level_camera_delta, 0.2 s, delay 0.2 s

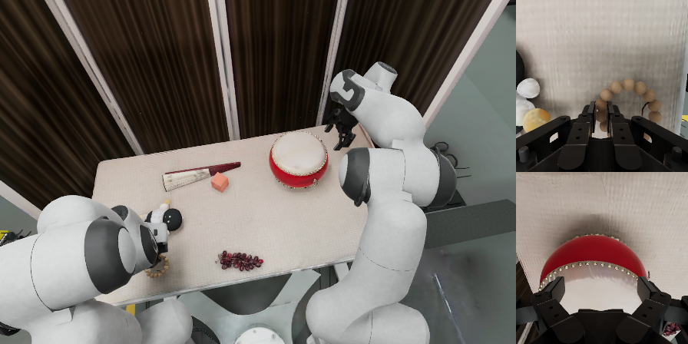R 256 935 760, -37 92 -9, 26 1 -97, 85. L -377 1060 357, 4 100 1, 17 0 -98, 13. Camera 1106, -2 83 55, 100 2 0

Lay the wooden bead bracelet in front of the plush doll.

R513503512501500494499 L496511499500500503487
